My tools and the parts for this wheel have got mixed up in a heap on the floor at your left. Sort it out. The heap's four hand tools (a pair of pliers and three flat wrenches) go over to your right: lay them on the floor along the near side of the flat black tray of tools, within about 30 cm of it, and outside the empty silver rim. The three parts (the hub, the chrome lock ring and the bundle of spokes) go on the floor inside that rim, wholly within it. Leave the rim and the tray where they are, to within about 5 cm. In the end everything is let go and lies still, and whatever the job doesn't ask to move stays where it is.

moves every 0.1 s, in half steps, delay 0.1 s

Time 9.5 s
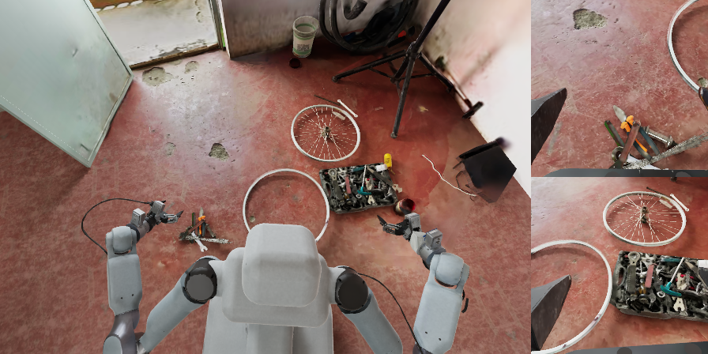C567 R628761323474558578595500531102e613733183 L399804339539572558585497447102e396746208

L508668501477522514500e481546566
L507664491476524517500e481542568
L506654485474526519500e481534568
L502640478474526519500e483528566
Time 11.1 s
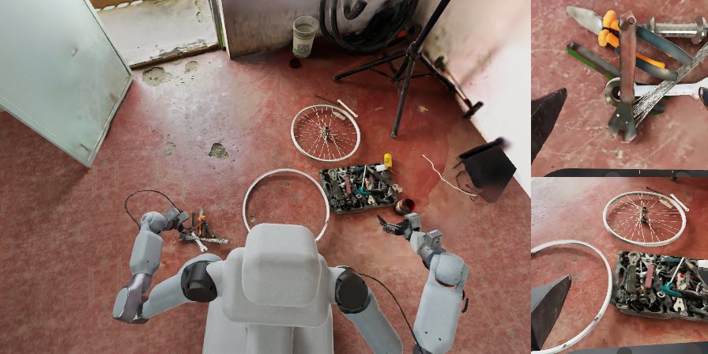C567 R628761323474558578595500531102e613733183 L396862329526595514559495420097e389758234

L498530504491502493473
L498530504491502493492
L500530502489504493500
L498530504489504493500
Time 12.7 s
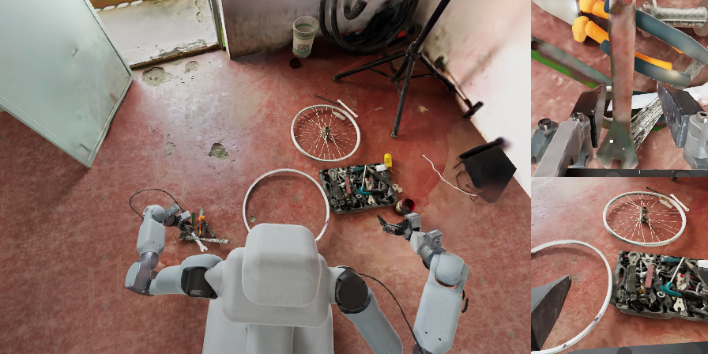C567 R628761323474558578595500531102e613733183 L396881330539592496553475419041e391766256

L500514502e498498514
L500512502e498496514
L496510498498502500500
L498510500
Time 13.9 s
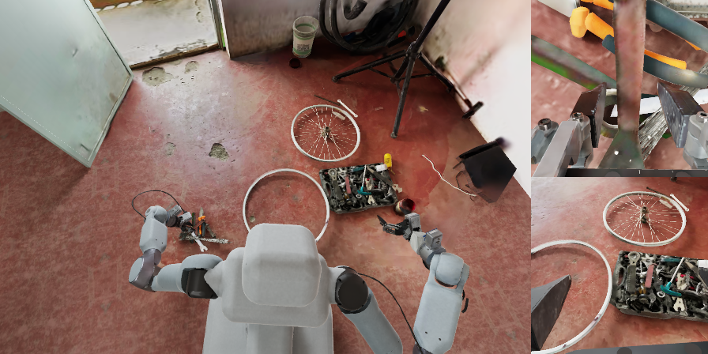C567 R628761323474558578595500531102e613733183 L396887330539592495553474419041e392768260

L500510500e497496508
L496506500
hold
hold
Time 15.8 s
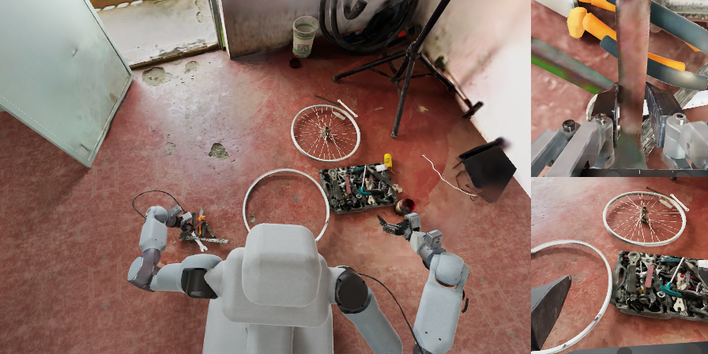C567 R628761323474558578595500531102e613733183 L397883330539592495553473420021e389764259

L535396506502514500490
L555394506502520500490
L563396507500524500490
L565400507500524498490e467438508
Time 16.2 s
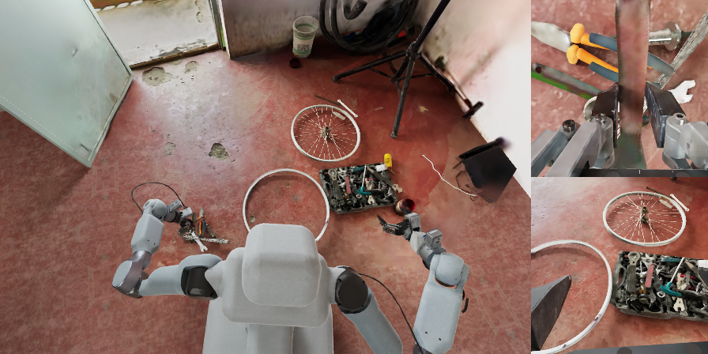C567 R628761323474558578595500531102e613733183 L403865331538592492545474415021e383755255

L561404508502522498490e467436514
L532444503502514502490
L518482500
L504500496
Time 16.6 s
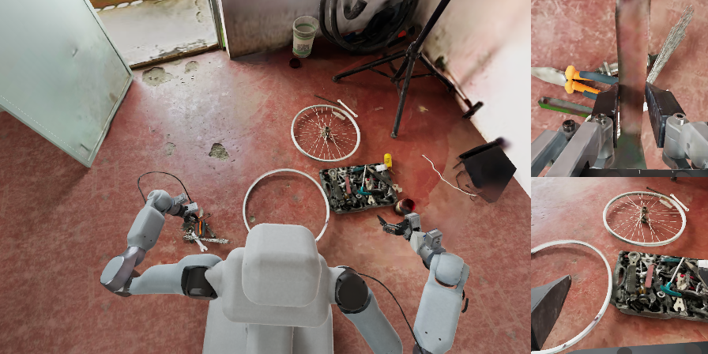C567 R628761323474558578595500531102e613733183 L412850332537592488535474410021e378746256

hold
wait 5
L516510496498502500490e506512503
L559540490496508500490e521542510
L625572485496516498490e543580522
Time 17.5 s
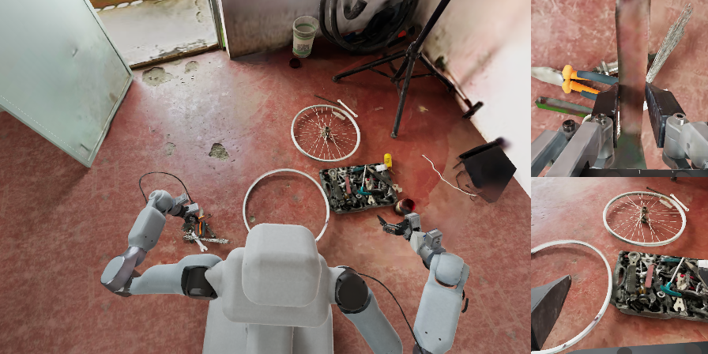C567 R628761323474558578595500531102e613733183 L413852331536593487534474410021e380749257

L690584492498526498490e566606537
L737570511506534501490e587616559
L767538534516540500490e603610577
L773502549524542501490e612592591
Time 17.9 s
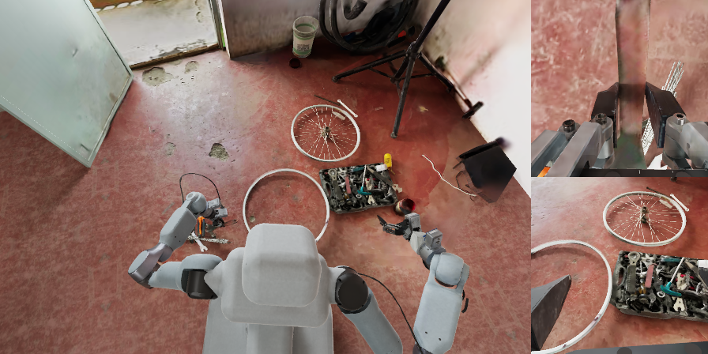C567 R628761323474558578595500531102e613733183 L457869332529594482514477404021e396770268

L749472556528540501490e609568593
L702458549528534499490e591544579
L624466529520522500490e556522550
L551484511508508501490e522506522
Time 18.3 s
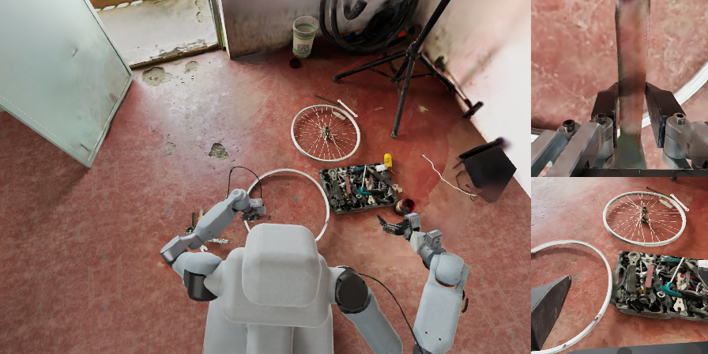C567 R628761323474558578595500531102e613733183 L494864341526596492493493400021e412781280

L511496505
hold
hold
hold
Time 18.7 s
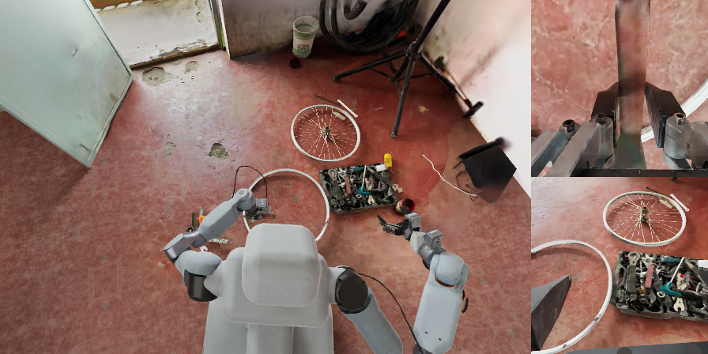C567 R628761323474558578595500531102e613734183 L498863342525597494492496400021e415782283

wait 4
R500504500e500502500
R498512502e500508502
R497524506500500504500e499520506
R493538509501498508500e499530510
R489550511499498510500e500538516
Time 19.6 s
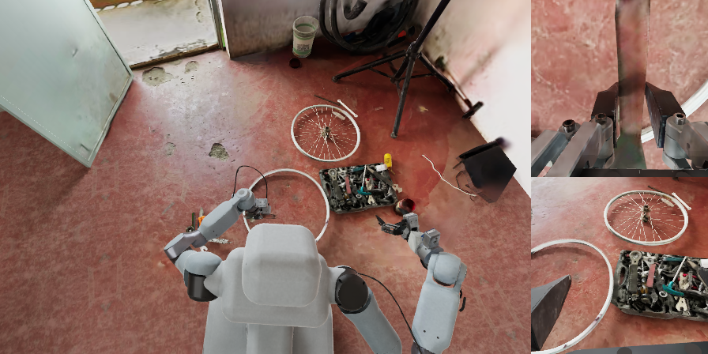C567 R627764324473557577595501532102e613736184 L498863342525597494492496400021e415782283

R482562516497498510500e498546520
R472572521497494512500e499554524
R459582527500492514500e497558530
R449588532499490512500e496562535
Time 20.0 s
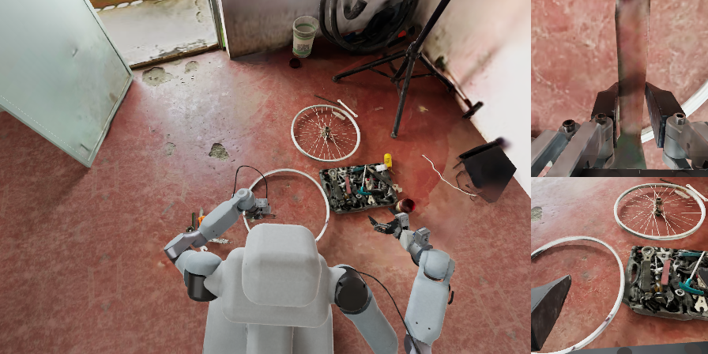C567 R621779328465556575593510536102e613747189 L498863342525597494492496400021e415782283

R431594536497486512500e499566542
R414594541496482515500e499568550
R398594545495480513500e500568558
R384592547497476510500e499566562
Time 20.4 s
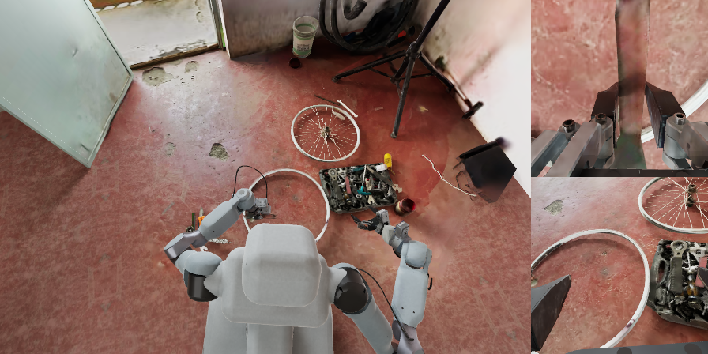C567 R606799335453555569587517546102e613760199 L498863342525597494492496400021e415782283

R370588546497472508500e499564568
R360584543497468506500e500560576
R349576538498464504500e499556581
R345572533498462500500e499550585
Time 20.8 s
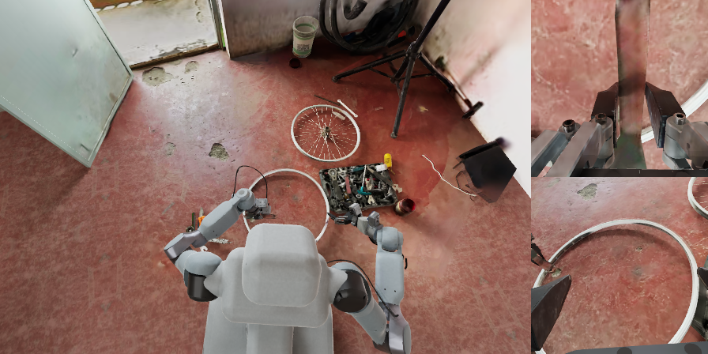C567 R582814343439555557577521561102e613770211 L498863342525597494492496400021e415782283

R346566525500460496500e499544589
R351560516499460494500e499538589
R358556507501458492500e499530589
R369552500503458490500e499524589
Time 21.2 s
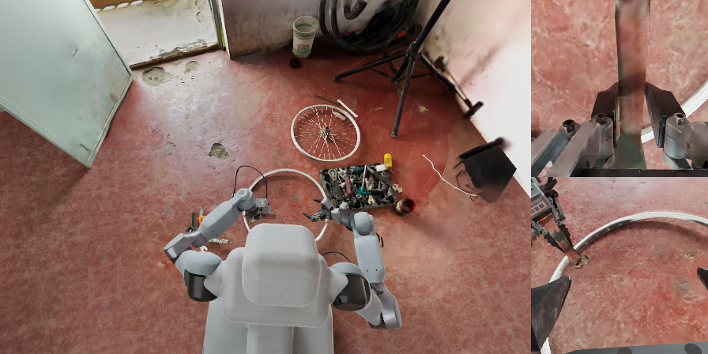C567 R550829347427559536555518582102e613779231 L498863342525597494492496400021e415782283

R385552492502460486500e499518587
R398550487502460484500e501512582
R414546485504462483500e501508580
R430542485506464483500e500502572
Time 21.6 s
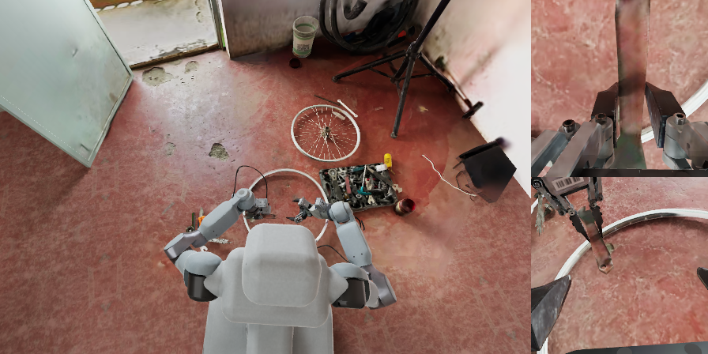C567 R530840345428567517532510594102e613782247 L498863342525597494492496400021e415782283

R446540484504468483500e499500564
R458536486504472483500e500498558
R471532489504476485500e501496548
R479524490505482489500e500496538
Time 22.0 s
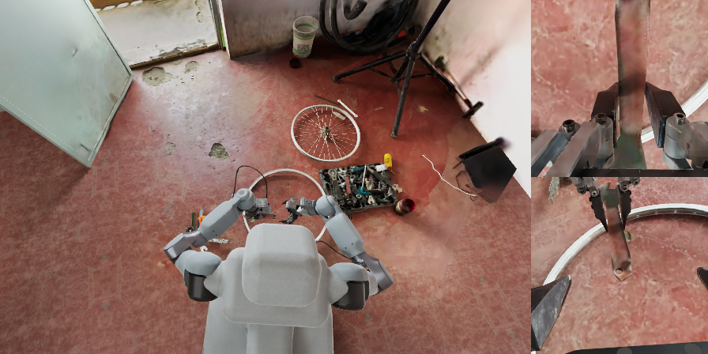C567 R522846343433574506515505599102e613782258 L498863342525597494492496400021e415782283

R487518493503488492500e501496526
R494512497501492494500e500498516
R500504500e499500508
hold
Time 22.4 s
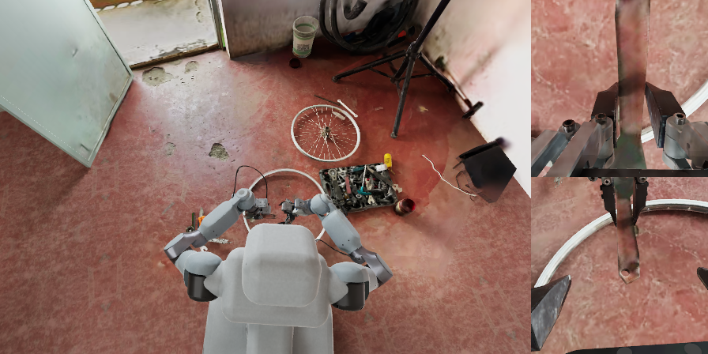C567 R520849342437577502507503600102e613781263 L498863342525597494492496400021e415782283

hold
hold
hold
R490508501500500500460
R482518502500500500460
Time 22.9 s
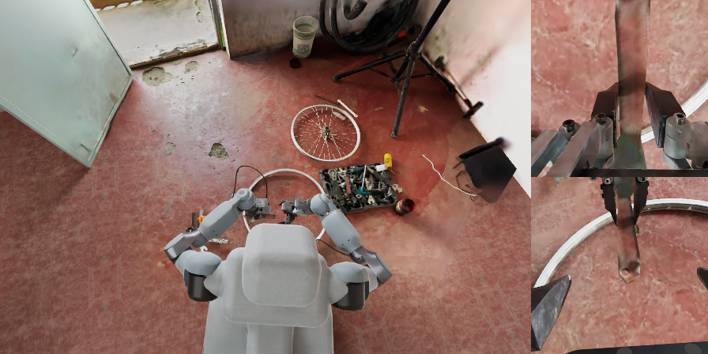C567 R520850342437577502507503600092e612782263 L498863342525597494492496400021e415782283

R478522502500500500464
R482522502500500500483
R484518502500500500494
R490512501
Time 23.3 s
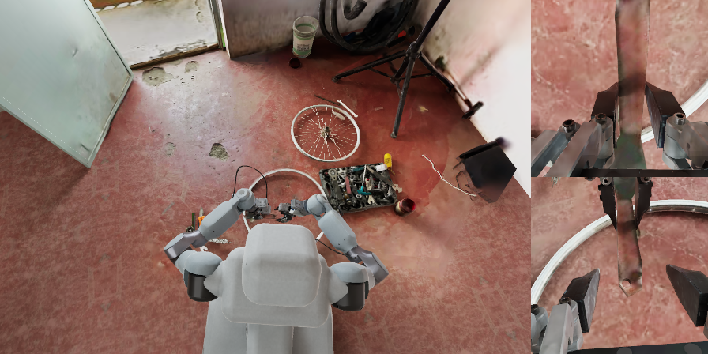C567 R516853342437577502507503600057e610783264 L498863342525597494492496400021e415782283

R490510503
R490512503
R488512501
R488512503
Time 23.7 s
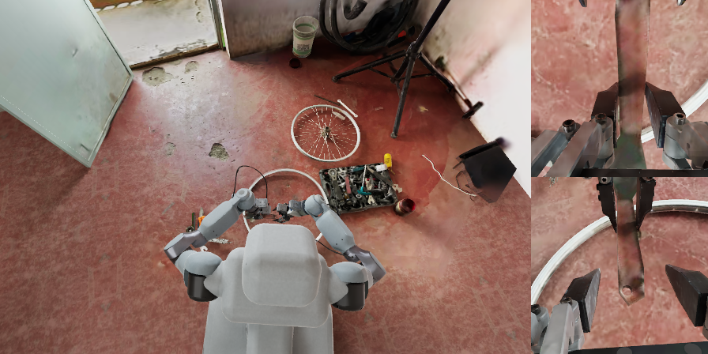C567 R514856342437577502507503600057e608784264 L498863342525597494492496400021e415782283

R490512503
R490510503
R492510501
R492508501
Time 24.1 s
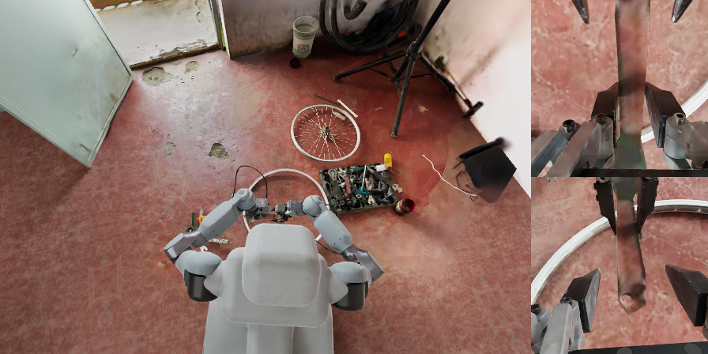C567 R512858342437577502507503600057e606785265 L498863342525597494492496400021e415782283

R496506502
R496504502
R494506503
R492508501
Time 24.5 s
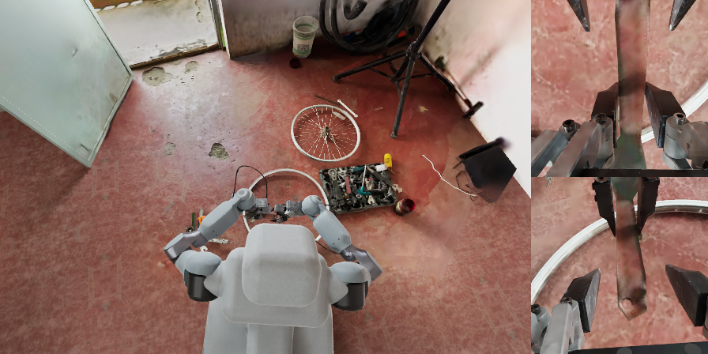C567 R511859342437577502507503600057e605786265 L498863342525597494492496400021e415782283

R492508501
R494508503
R494508503
R494508503
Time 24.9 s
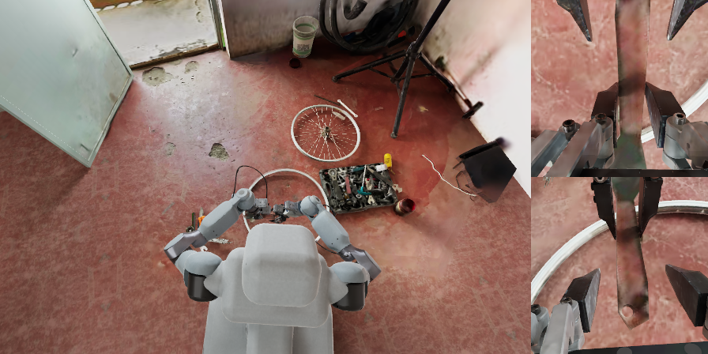C567 R510860342437577502507503600057e604786266 L498863342525597494492496400021e415782283

R492506501
R492506503
R494504503
R498502502500500500460
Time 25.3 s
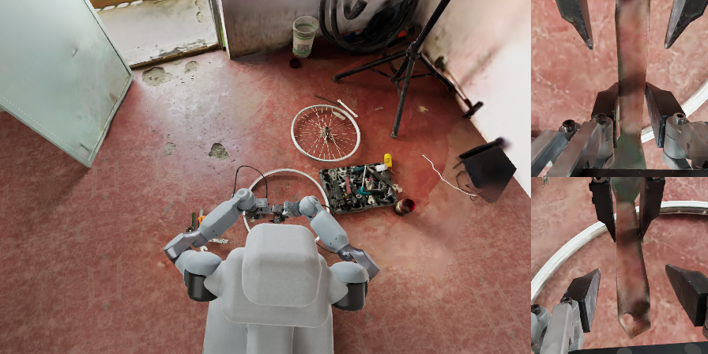C567 R508861342437577502507503600057e603787266 L498863342525597494492496400021e415782283

R500502502500500500460
R500502500500500500460
R500500500502500500473
R500500502502500500477
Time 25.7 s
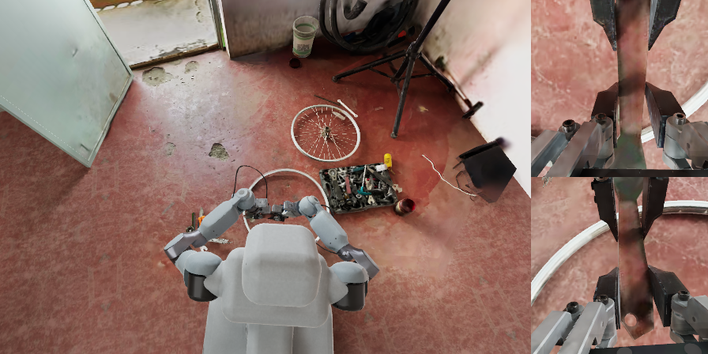C567 R508862342437577502506503600024e603787266 L498863343525597494492496400021e415782283

R500500502502500500477
R500500504500500500477
hold
hold
hold
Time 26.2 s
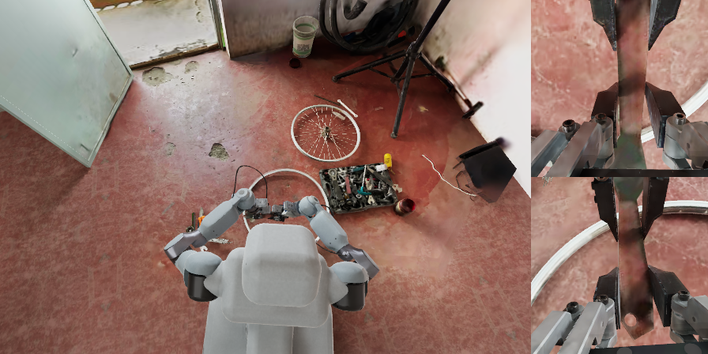C567 R508862342437577501506503600024e603787266 L498863343525597494492496400021e415782283

hold
L500500498500500500520
L500500498500500500520
L500500498500500500517
L498502502502500500505
L496502502
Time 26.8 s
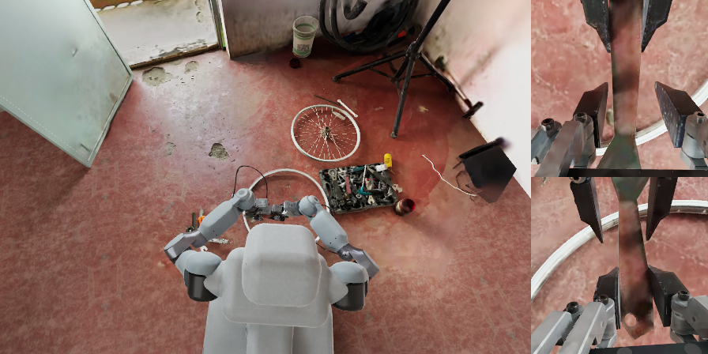C567 R508862343437578502507503600024e603787267 L498863342526596493491495400039e415782283

L496500504
L497500506
L490478505500500502518
L485458506500500502518
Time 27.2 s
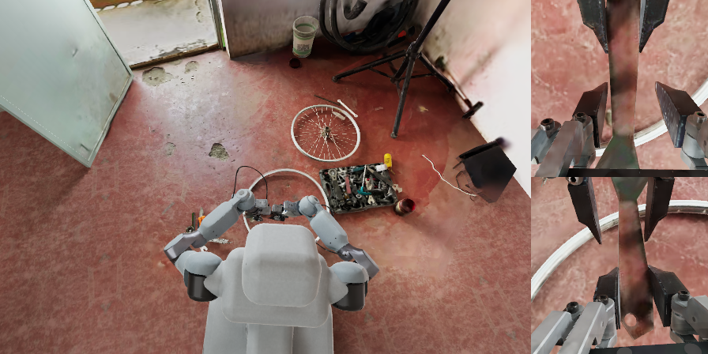C567 R508862343437578502507503600024e603787267 L498862341525596492491494401044e414781283

L481444512504500500531
L483442512504500500522
L489464509502498500514
L497486510
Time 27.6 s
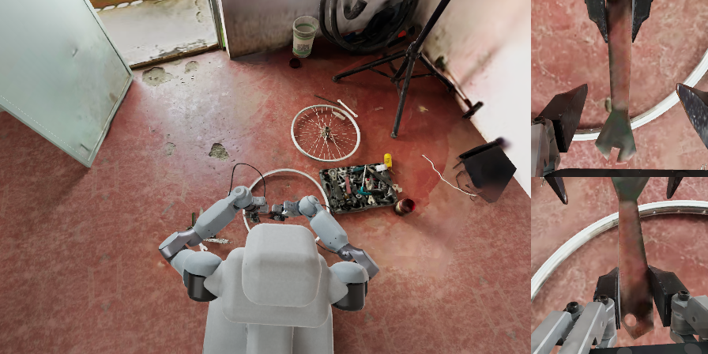C567 R508862343437577502507503600024e603787266 L495852342526596493491495401075e410779284

L497500506
L496500504
L496500504
L496500504
L496500504
L496502504
L496502504
L496500504
L496500504
L496502502
L498502502
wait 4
R502502496500502502490e503500492
R509508489499508506490e511498475
R524518479497516512490e523494455
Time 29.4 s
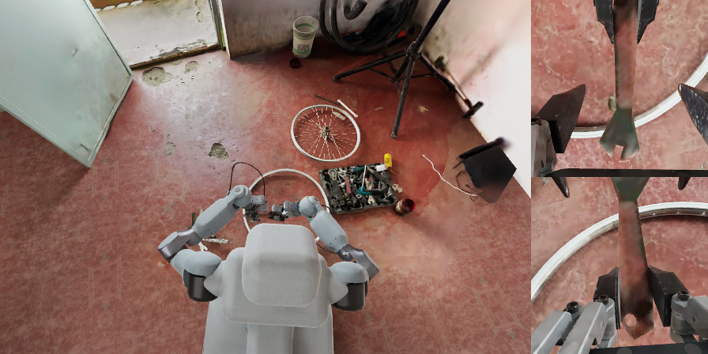C567 R508862342435576503509503600024e604786263 L495852342526596493492495400075e410778284

R543528473496524517490e533490436
R561532467494534519490e542482419
R583536467492542519490e547474409
R607536466492550517490e552462402
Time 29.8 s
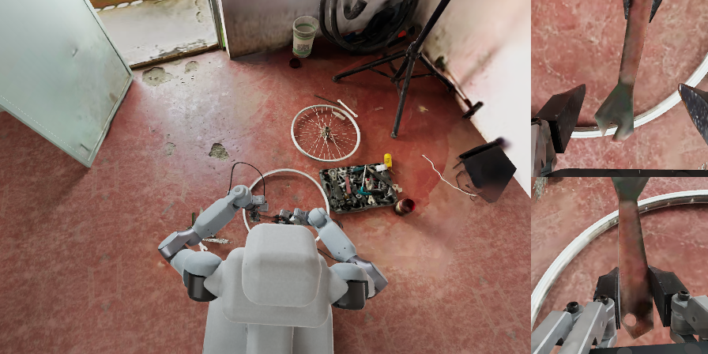C567 R518866337427566517530509595024e611783249 L495852343526596493492495400075e410778284

R634534472494558515490e554450400
R664534468493564511490e556436401
R690530470494570505490e556426407
R715526465494572499490e554418418
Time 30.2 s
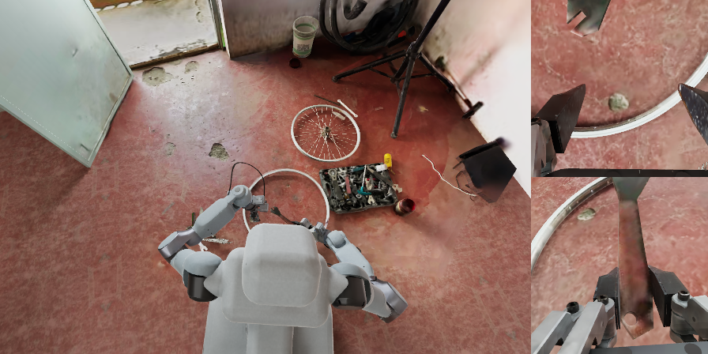C567 R543871334433560544564516575024e620773233 L495852343526596493492496400075e410778284

R729520457493570495490e551412432
R738514450495568488490e547412447
R735508443494564485490e542414459
R718500436494556485490e537420472
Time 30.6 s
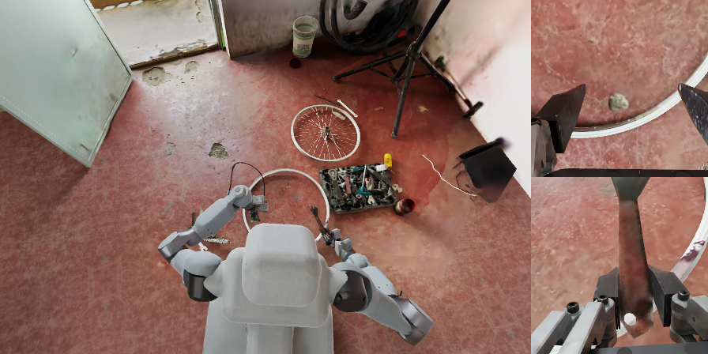C567 R595874325471564571595514527024e631755219 L495852343526596493492496400075e410778284

R693492441494548485490e530430483
R661490447494540485490e525442491
R618490457497530488490e518458496
R567492473499516492490e510476499
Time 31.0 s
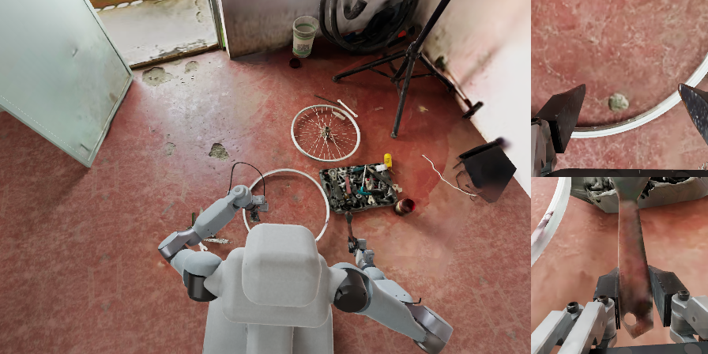C567 R625872316497568574600506499024e636744216 L495852343526596493492496400075e410778284

R527498487500506496490e504490502
R510500497
hold
R504498502
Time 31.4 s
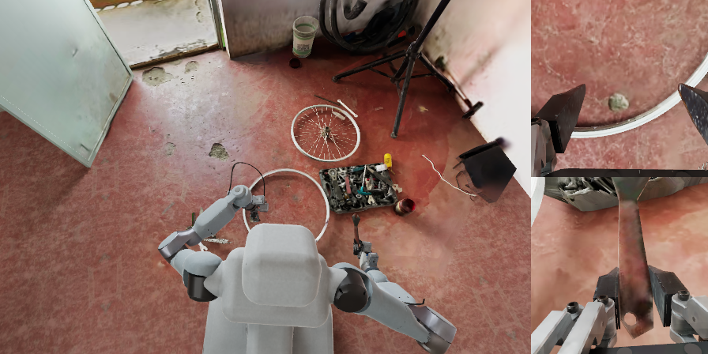C567 R631872313502568573600504494024e637741216 L495852343526596493492496400075e410778284

R504498502
hold
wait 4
R500512500
R500524500
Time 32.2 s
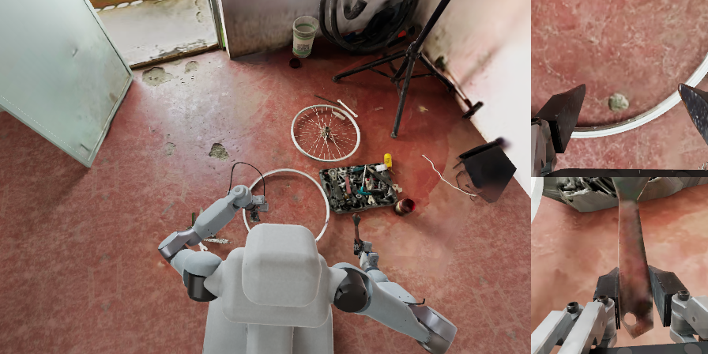C567 R631872314502568574600503494024e636742216 L495852343526596493492496400075e410778284

R500532498
R502534498
R502534498
R502532498
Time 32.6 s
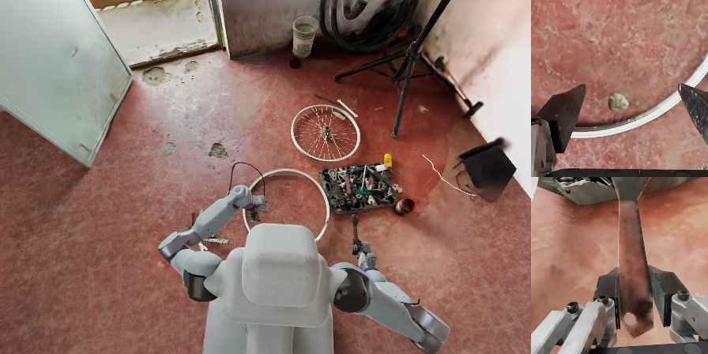C567 R631877314502567574600503494024e634747216 L495852343526596493492496400075e410778284

R502524498
R502522498
R500524498
R500526498
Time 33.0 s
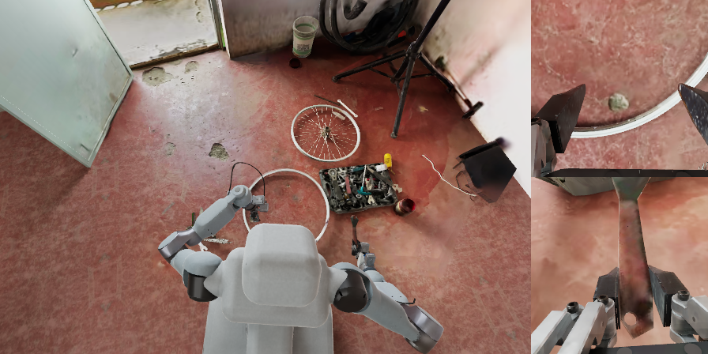C567 R631882314502568574600503494024e632751216 L495852343526596493492496400075e410778284

R502522498
R502518498
R500518498
R498516500
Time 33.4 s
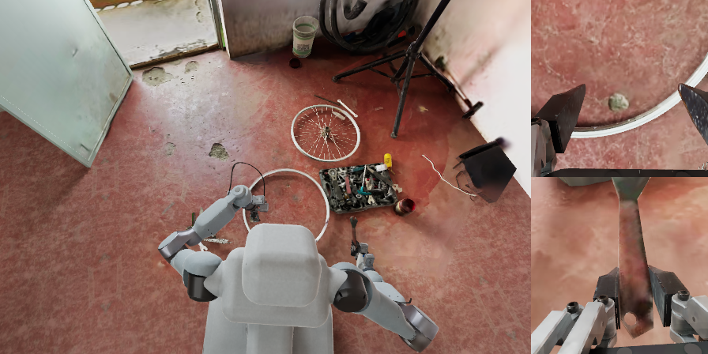C567 R631885314502568574600503494024e630755216 L495852343526596493492496400075e410778284

R500514500
R500514500
R498510498
R498508498
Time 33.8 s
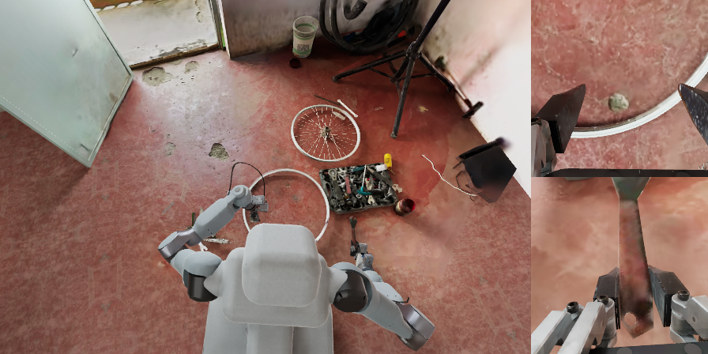C567 R631888314503568573600503494024e629757217 L495852343526596493492496400075e410778284

R498510498
R498512498
R498512498
R500512500
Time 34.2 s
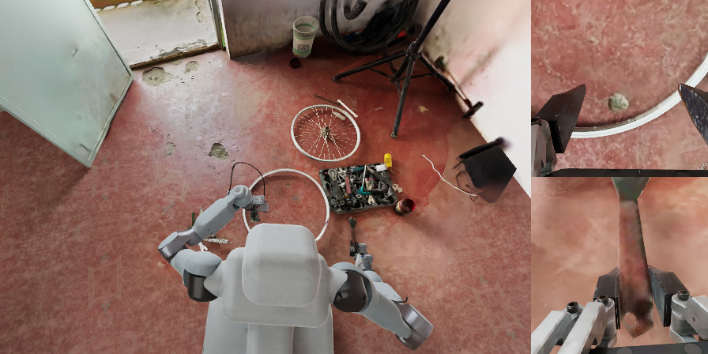C567 R631890314503568574600503494024e628758217 L495852343526596493492496400075e410778284

R498512500
R498512498
R498512498
R500512498
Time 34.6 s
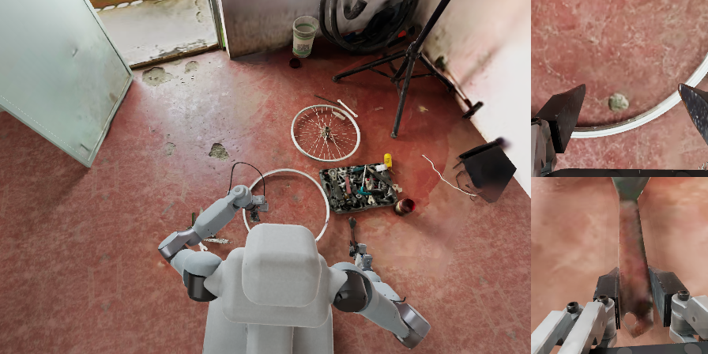C567 R631891314503568574600503494024e627760218 L495852343526596493492496400075e410778284

R498510500
R498506498
R498504498
hold
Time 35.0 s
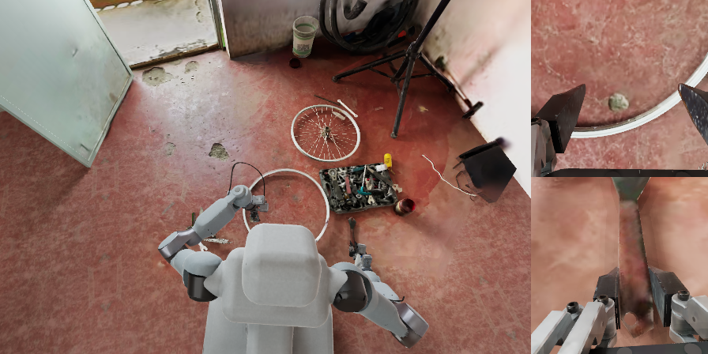C567 R632893314503568574600503494024e626761218 L495852343526596493492496400075e410778284

hold
R496502500
R496502500
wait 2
R498502500500500500518
R500502498500500500518
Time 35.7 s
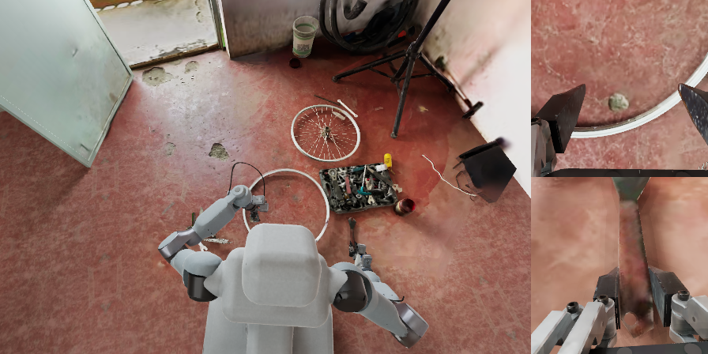C567 R631893314502568574600503494025e626761218 L495852343526596493492496400075e410778284

R500500498500500500516
R500500498498500500505
hold
hold
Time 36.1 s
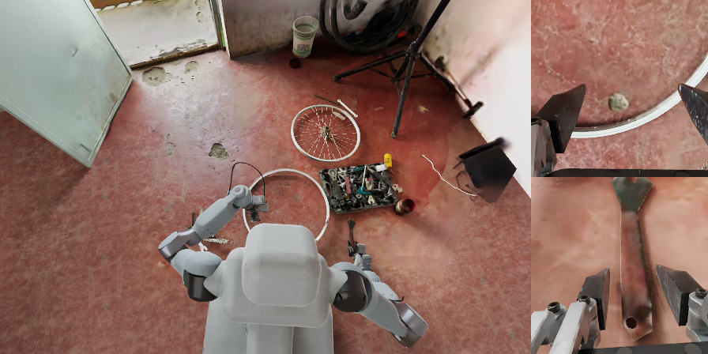C567 R631893314502568574600503494041e626761218 L495852343526596493492496400075e410778284

R504502496
R504476496
R502452498
R500424502502498500506
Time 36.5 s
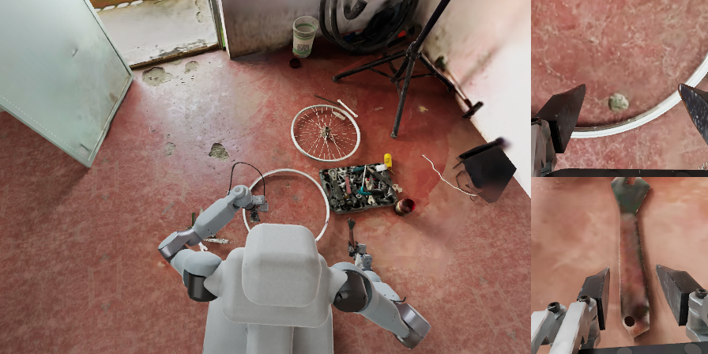C567 R632890313503568573600503493041e628758217 L495852343526596493492496400075e410778284

R492408503502498502506
R494400501500498502510
R488398503500498502507
R488404501500498500510
